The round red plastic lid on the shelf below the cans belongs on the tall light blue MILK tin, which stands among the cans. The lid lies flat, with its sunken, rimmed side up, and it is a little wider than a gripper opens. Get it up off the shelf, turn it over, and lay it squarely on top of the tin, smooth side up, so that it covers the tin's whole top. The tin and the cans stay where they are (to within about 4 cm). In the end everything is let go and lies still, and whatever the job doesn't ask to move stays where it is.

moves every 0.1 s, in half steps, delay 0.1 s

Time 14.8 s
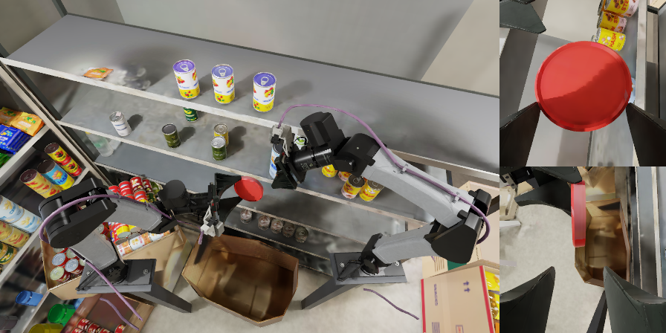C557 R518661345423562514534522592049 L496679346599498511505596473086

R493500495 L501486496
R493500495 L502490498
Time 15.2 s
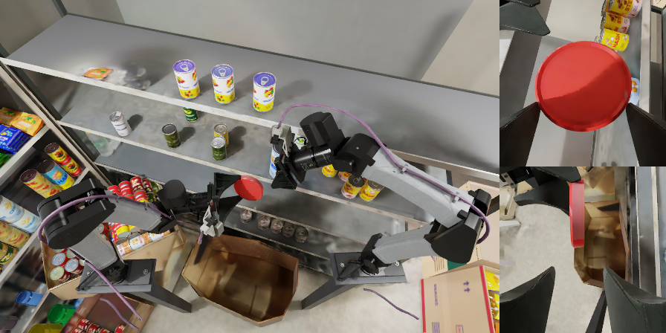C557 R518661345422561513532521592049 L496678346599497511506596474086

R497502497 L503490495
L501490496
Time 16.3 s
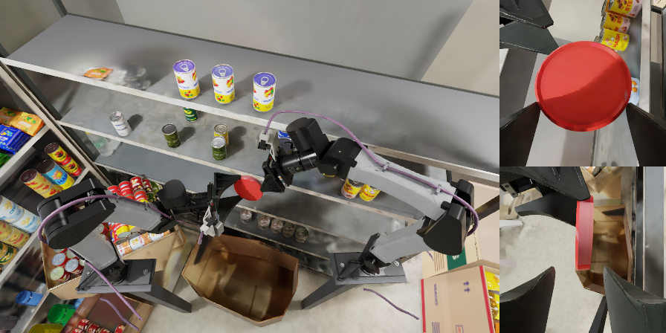C557 R510666345421560510528522593049 L496678346599497511505596474086

R487516507498508498500 L503490495
R493514506498508498500 L502490498
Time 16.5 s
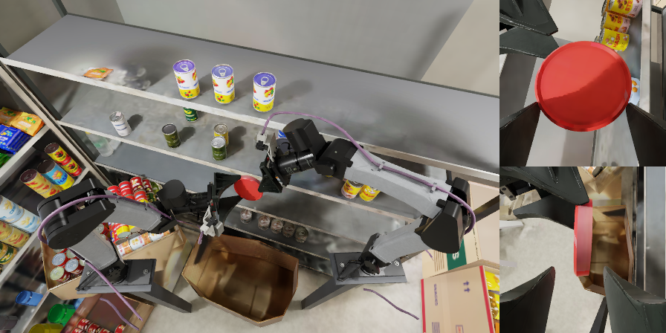C557 R508668345421560510528522593049 L496678346599497511506596474086

R492514508497506497500 L502492498
R492514508497506497500 L502492498
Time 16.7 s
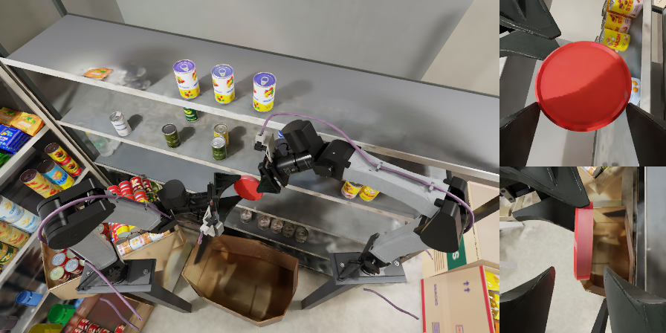C557 R507668345421560510529523593049 L496677346599497511506597475086

R490512508500506498500 L502492498
R493504508500508500460 L500492498
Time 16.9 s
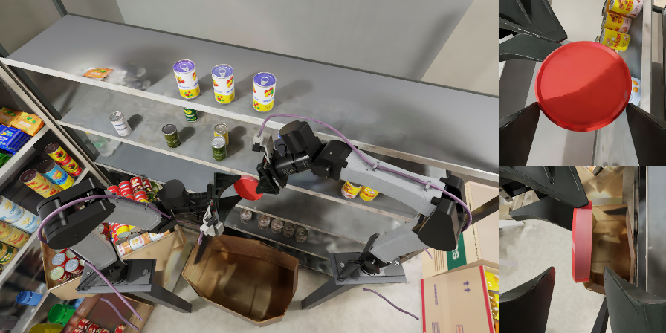C557 R507670345421561509529523593049 L496677346599497511506597475086

R499502506500508498460 L500492498
R503504505500508498470 L502492498
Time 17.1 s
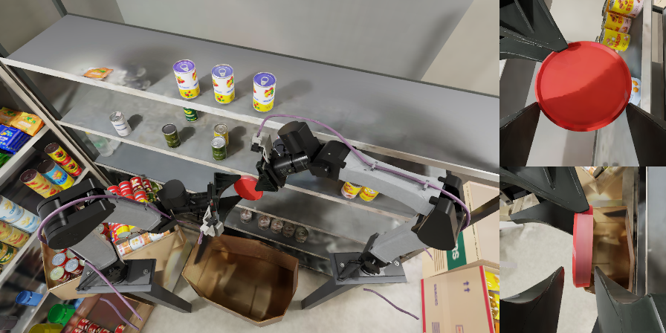C557 R506670345421560510529523593024 L496677346599497511506597475086

R503502503498506498484 L502494498
R503502503498506498484 L500494500
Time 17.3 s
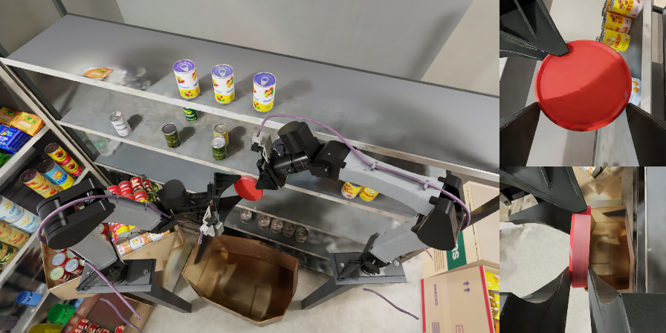C557 R506670346421560510529523593017 L496677346599497511506597475086

R503502503500506498484 L500494500
R503502503 L500494498
R503502503 L502494498
R503502503 L502494498
R503502503 L502494498
R503502503 L500492500
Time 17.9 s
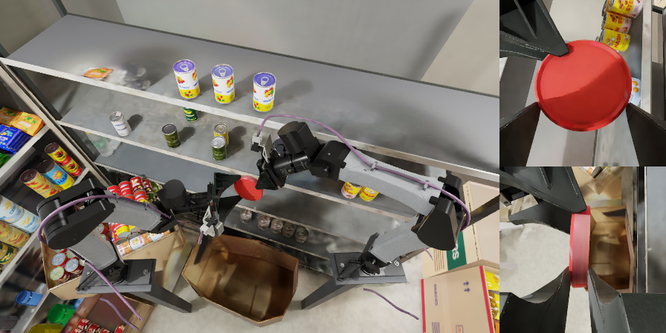C557 R506670346421560510530523593017 L496677346599497511506597475086

L500494500
L500492500
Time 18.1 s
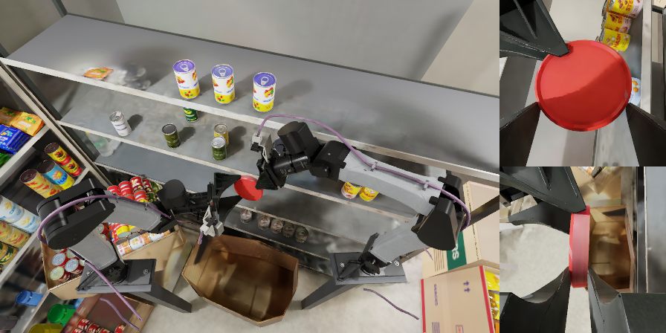C557 R506670346421561511531523592017 L496677346599497511506597475086

L500494498
L502492498
L502492498
L500492500
L500492500
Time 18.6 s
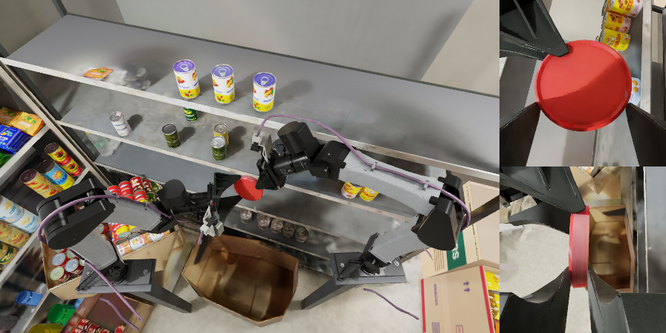C557 R506670346421561511531523592017 L496677346599497511505597475086

L500492500
L500492498
L502492498
L500492498
L500492500
L500492500
L500492500
L500492498
L500492498
L500492498
L500492500
L500492500
L500492500
L500492500502500498514
L500492498
L500494500
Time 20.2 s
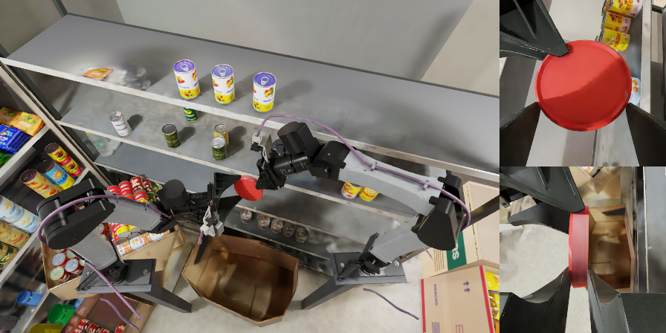C557 R506670346422561512532523592016 L496677346599497511505597475086

L500492500
L500492500
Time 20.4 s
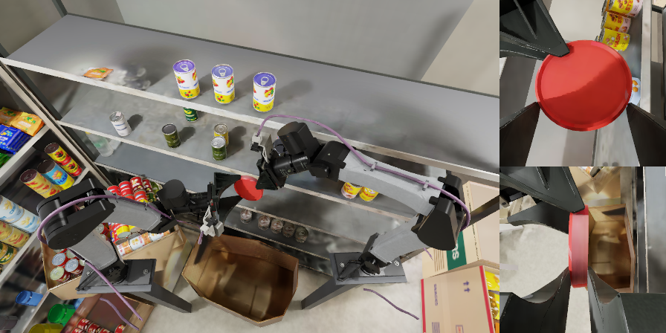C557 R506670346422561512532523592016 L496677346599497511505597475087

L500494500
L500492500
L500492498
L485494499
L469496501
R516490499504498499490 L448502497
R533482499509498496490 L427512495
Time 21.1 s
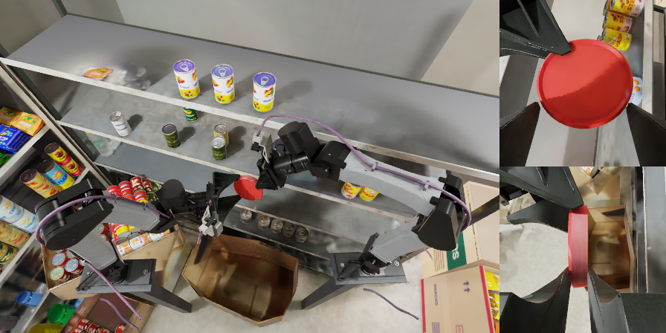C557 R506670346422561512531523592017 L494676346599496512507597476087

R541480501525498493490 L432524490
R539470512540498493490 L441540484493506508500
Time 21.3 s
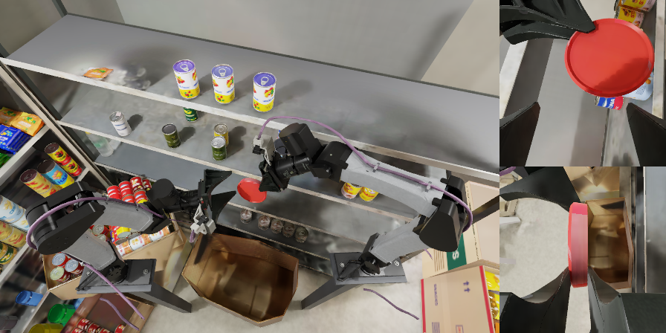C557 R510671345425564513532519593017 L487673347599492513511597479087

R541472520553498488490 L457544483492506508500
R540480522562498482490 L468538483492506508500
